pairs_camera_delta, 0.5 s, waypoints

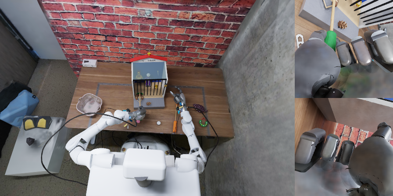R 222 -63 1519, -77 -63 13, -48 42 -77, 94, tips -33 -105 249, -34 -216 249, -3 -137 150, 18 -140 143, 34 -152 127. L -62 111 1447, -3 -38 92, 100 -2 3, 24, tips -44 150 236, -44 183 237, -19 146 142, 0 151 132, 19 159 122. Camera 1457, 2 -46 -89

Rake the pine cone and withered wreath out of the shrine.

L: position x=+0 y=+29 z=-17 rotation rx=+1.2 ry=-0.2 rz=-0.5 grip=-24 thumb thumb_x=+0 thumb_y=+0 thumb_z=+0 index index_x=+0 index_y=+0 index_z=+0
